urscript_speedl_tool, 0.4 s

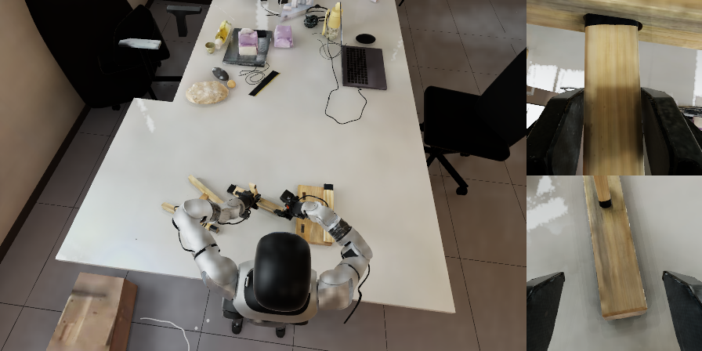R 87 988 466, -61 67 42, 58 2 81, 52. L -1 997 517, 45 62 65, -88 17 44, 26. Camera 1057, 2 86 52, 100 -3 0

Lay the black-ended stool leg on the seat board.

speedl(in_tool([0.020, -0.008, 0.028, 0.15, -0.03, -0.11]), a=5) # right
rq_move(84) # right
speedl(in_tool([0.000, -0.001, 0.000, 0.00, 0.00, 0.00]), a=5) # left
rq_move(255) # left
